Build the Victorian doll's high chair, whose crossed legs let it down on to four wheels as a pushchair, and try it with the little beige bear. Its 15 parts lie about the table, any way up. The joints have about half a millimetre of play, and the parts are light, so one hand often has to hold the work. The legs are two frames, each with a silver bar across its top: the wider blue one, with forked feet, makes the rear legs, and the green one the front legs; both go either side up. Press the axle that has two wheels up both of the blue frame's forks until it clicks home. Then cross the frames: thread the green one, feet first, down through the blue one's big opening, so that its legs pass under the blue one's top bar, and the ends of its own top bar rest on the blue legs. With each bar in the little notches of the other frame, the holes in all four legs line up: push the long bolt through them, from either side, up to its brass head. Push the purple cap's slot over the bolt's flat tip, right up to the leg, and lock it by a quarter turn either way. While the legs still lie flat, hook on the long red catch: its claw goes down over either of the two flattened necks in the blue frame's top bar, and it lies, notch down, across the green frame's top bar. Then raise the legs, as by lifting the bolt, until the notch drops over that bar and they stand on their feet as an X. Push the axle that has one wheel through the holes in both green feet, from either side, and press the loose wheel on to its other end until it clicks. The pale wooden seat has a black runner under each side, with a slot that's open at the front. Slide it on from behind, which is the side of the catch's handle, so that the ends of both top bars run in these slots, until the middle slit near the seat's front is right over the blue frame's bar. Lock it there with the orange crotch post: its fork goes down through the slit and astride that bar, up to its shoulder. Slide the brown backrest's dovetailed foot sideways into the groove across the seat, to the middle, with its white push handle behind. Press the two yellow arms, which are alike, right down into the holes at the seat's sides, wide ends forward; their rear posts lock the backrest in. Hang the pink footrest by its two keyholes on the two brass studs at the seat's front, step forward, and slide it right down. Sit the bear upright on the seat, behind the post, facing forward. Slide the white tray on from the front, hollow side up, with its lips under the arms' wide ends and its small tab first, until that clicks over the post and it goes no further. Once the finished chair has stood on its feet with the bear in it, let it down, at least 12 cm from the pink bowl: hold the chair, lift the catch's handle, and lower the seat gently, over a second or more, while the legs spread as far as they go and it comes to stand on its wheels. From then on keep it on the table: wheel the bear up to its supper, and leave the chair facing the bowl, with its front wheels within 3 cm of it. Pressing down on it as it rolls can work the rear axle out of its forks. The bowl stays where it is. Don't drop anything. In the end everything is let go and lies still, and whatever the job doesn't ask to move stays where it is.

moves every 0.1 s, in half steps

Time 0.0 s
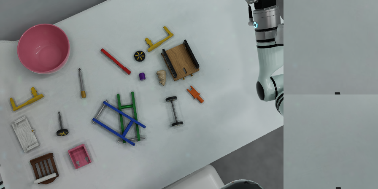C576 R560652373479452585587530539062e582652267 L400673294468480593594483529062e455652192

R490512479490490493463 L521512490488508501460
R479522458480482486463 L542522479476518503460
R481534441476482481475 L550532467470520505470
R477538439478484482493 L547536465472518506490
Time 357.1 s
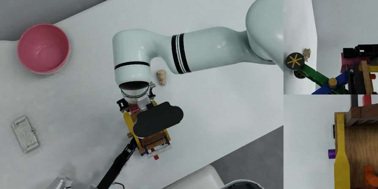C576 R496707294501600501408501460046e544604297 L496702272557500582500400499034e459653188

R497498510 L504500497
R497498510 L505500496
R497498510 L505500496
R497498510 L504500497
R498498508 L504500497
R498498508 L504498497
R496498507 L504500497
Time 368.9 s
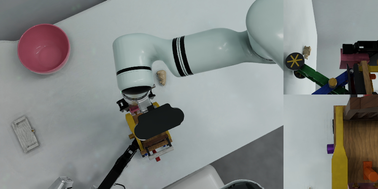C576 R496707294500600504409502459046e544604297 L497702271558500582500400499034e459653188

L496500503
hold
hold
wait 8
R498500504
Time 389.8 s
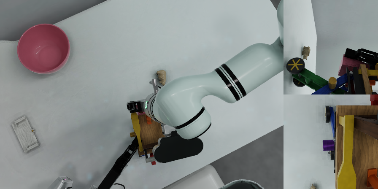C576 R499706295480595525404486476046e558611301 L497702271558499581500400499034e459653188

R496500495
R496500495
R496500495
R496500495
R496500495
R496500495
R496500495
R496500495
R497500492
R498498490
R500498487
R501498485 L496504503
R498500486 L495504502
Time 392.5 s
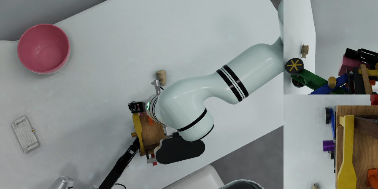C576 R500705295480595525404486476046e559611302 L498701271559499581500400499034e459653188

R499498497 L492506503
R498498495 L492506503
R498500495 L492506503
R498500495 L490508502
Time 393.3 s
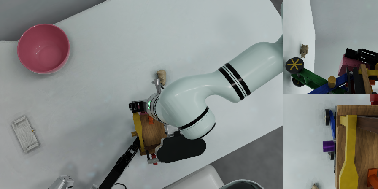C576 R500705295480595525404486476046e560611302 L498701271559498581499400498034e459653188

R498500495 L490508502
R498500495 L492508503
R498500495 L492508503
R498500495 L490508502
R498500495 L490508502
R496502494499500502490 L492508503
R496502494499502502490 L492508503
R496504494 L492508503
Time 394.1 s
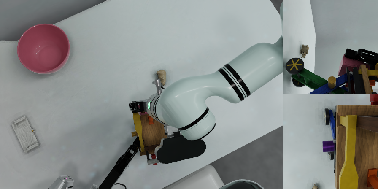C576 R501705295480595525404486477046e559611302 L498701271559499581500400498034e459653188

R496504494499502502490 L492506503
R496504494499504502490 L490506502
R496504491 L493506501
R496504491499504502490 L493504501
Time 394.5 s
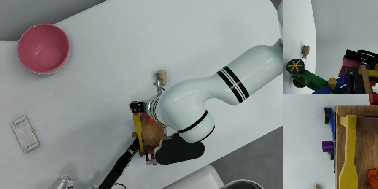C576 R501706295481595526403486480046e559612301 L498702271559499581500400499034e459653188

R495504493 L493502501
R493504492498502504490 L495502502
R493506492498502504490 L495502502
R494506490496504503490
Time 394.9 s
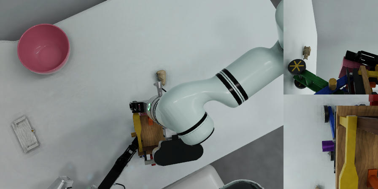C576 R501706295481594527403485483046e559613301 L497702271558500581500400499034e459653188

R494506490
R496506491496504503490
R494506490498504504490
R495508488
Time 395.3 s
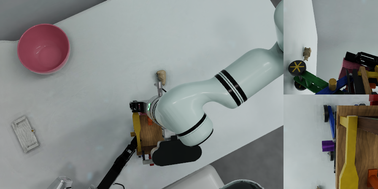C576 R501706295481594528402485485046e558613301 L497702271558500582500400500034e459653188

R494508486496502503490
R497508480
R497508476
R496508473
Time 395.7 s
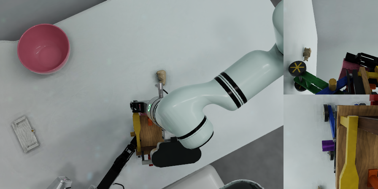C576 R502706295482594529402485487046e558614300 L497702271558500582500400500034e459653188

R496510469
R496510469
R495510470495498502490
R495510470495496502490
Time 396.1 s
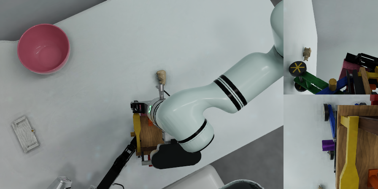C576 R502706295482593531402485488046e557614300 L497702271558500582500400499034e459653188

R494510472493496501490
R492510471492496503490
R492510471492496503490
R492510471492496503490
R492510471492496503490
R492510471492496503490
R492510471492496503490
R492510471492496503490
R492510471492496503490
R492510471492496503490
R494508477492496503490
R496504482492496503490
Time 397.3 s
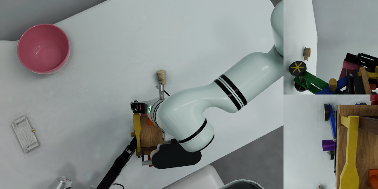C576 R502706295482594530402485487046e558614300 L497702271558500582500400500034e459653188

R498502486493496501490
R498500490495498502490
R499496497
R499498497
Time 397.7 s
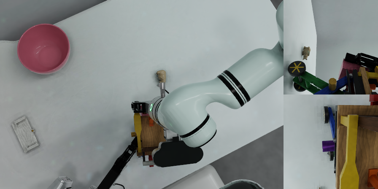C576 R502706294481594527402484488046e559613301 L497702271558499581500400499034e459653188

R497498496
R496500495
R497500496
R497500496
R496500495
R496500495 L499504502
R497500496 L499504502
R497500496 L499504502
R496500495 L499504502
R496500495 L499504502
R497500496 L499504502
R497500496 L499504502
R497500492 L499504502
R498498490 L497504501
R500498487 L497504501
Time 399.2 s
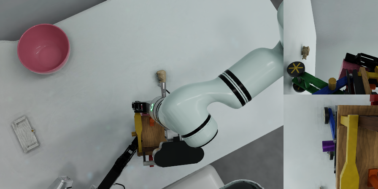C576 R503705294481594528402484488046e559613301 L497702271559499581500400499034e459653188

R499498484 L497504501
R497500485 L496506503
R496502487 L495506502
R494502486 L494506504
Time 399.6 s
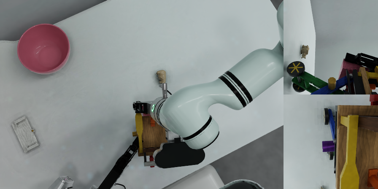C576 R503705294482594528402484488046e559613301 L498701271559499581500400499034e459653188

R494502486 L494506504
R494502486 L494506504
R494502486 L494506504
R494502486 L494506504
R494502486 L494506504
R494502486 L494506504
R494502486 L494506504
R494502486 L494506504
R494502486 L494506504
R494502486 L494506504
R497498492 L494506504
R500496496 L494506504
R500498496 L494508504
R498500495 L495508502
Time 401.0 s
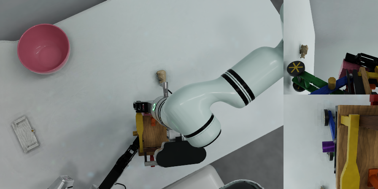C576 R503704294481594528402484488046e560613302 L498701271559498581499400498034e459653188

R498500495 L493508501
R498500495 L492510503
R496500494 L493510501
R496500494 L492510503
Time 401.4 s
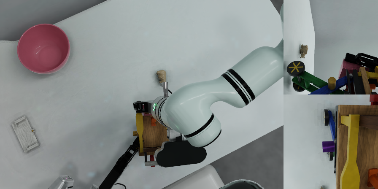C576 R504704294481594528402484488046e560613302 L498701271559498581499400498034e459653188

R498500495 L492510503
R498500495 L492508503
R498500495 L492508503
R496500494 L490510502
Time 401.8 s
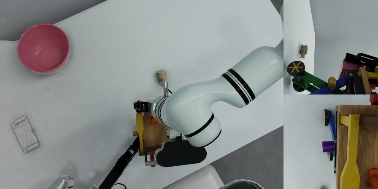C576 R504704294481594528402484488046e560613302 L498701271559498581499400498034e459653188

R496500494 L491510500
R496500494 L493510501
R498500495 L492510503
R498500495 L492508503
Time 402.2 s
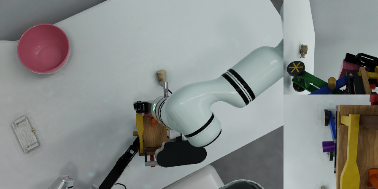C576 R504704294481594527402484488046e560613302 L498701271559498581499400498034e459653188

R496502494500500500490 L492508503
R496504494500502500490 L490510502
R495504493499504502490 L491510500
R495502493 L492508503
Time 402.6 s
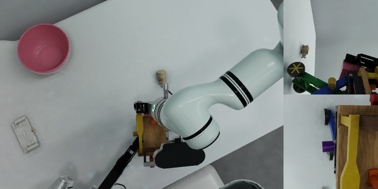C576 R504705294482594528402484490046e559613301 L498701271559499581500400499034e459653188

R494502495501504503490 L494506504
R494504495 L494506504
R492504494499502502490 L495506502
R492504494499504502490 L495504502
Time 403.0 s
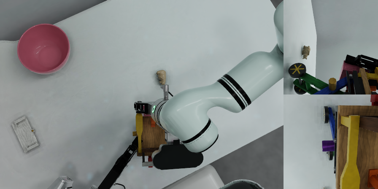C576 R504705294483594530402484493046e559614301 L498702271558499581500400499034e459653188

R493502492 L496502503
R490502493499504502490
R490502493
R488504492499504502490
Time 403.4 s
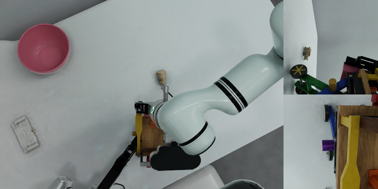C576 R505706294485594531401485497046e557615300 L497702271558500581500400500034e459653188

R489504490
R488504487498502504490
R488504483
R487506478
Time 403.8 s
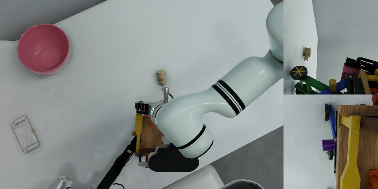C576 R505706294486594532401486499046e556616299 L497702271558500582500400500034e459653188

R486506475
R486506470495498504490
R485506472495496504490
R484508474495496504490
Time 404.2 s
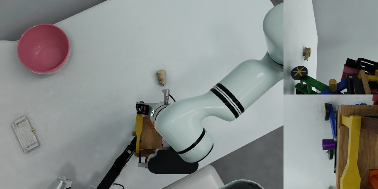C576 R505705293487593534401486500046e555616299 L497702271558500582500400500034e459653188

R484508474495496504490
R484508474493494505490
R484508474493494505490
R484508474493496505490
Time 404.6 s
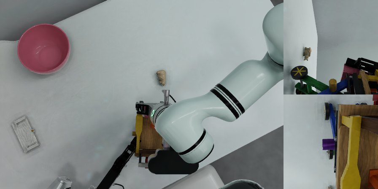C576 R505705293486593534401486500046e555616299 L497702271558500582500400500034e459653188

R484508474494496504490
R484508474494496504490
R484508474494496504490
R485508472493496505490
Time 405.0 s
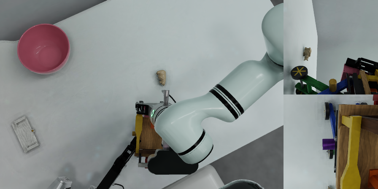C576 R505705294487593534401486500046e555616298 L497702271558500582500400500034e459653188

R485508472493496505490
R485508472493496505490
R484508474491496504490
R484508474491496504490
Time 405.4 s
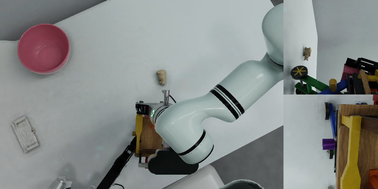C576 R505705293487593534401486500046e555616298 L497702271558500582500400500034e459653188

R484508474493496505490
R489504478494496504490
R491502482494496504490
R493502487494496504490
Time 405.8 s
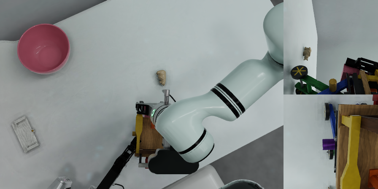C576 R505705293486593533401485500046e556616299 L497702271558500582500400500034e459653188

R496500491494496504490
R499498497495496504490
R498498495
R496498494
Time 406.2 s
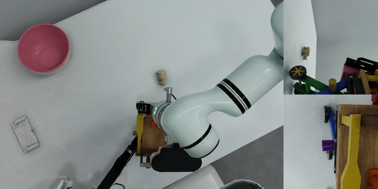C576 R505705293484594532401484499046e558615300 L497702271558499581500400499034e459653188

R496500494
R496500494 L497504501
R496500495 L497504501
R496500495 L499504502
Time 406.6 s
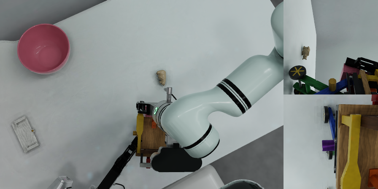C576 R505705293484594532401484499046e558615300 L497702271558499581500400499034e459653188

R496500495 L499504502
R496502495 L497504501
R496502494 L497504501
R496500495 L497504501
R496500495 L499504502
R496500495 L499504502
R496500495 L497504501
R497500492 L497504501
R498500490 L497504501
R497498487 L497504501
R497500485 L497506501
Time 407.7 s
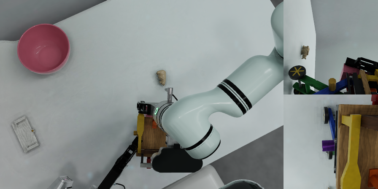C576 R506705293484593532401484499046e558615300 L498702271559499581500400499034e459653188

R497500485 L496506503
R496500487 L496506503
R495500488 L495506504
R493502487 L494506504
R493502487 L494506504
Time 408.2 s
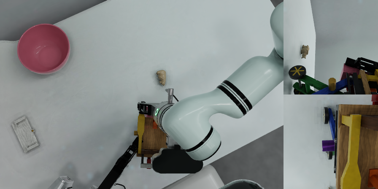C576 R506705293485593532401484500046e558615300 L498701271559499581500400499034e459653188

R493502487 L494506504
R493502487 L494506504
R493502487 L494506504
R493502487 L494506504
R493502487 L494506504
R493502487 L494506504
R493502487 L495506504
R493502487 L495506504
R497500492 L494506504
R499498497 L494506504
R499498497 L494506504
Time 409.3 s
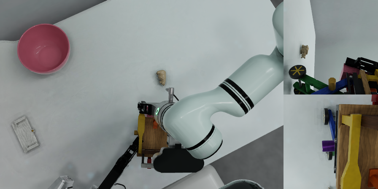C576 R506704293484593532401484499046e558615300 L498701271559498581499400498034e459653188

R500498496 L494508504
R500500496 L493508501
R498500495 L493508501
R498500495 L492510503
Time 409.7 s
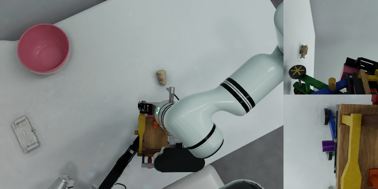C576 R506704293484594532401483499046e559615300 L498701271559498581499400498034e459653188

R498502495 L492510503
R498502495 L492508503
R498500495 L492508503
R498500495 L493510501
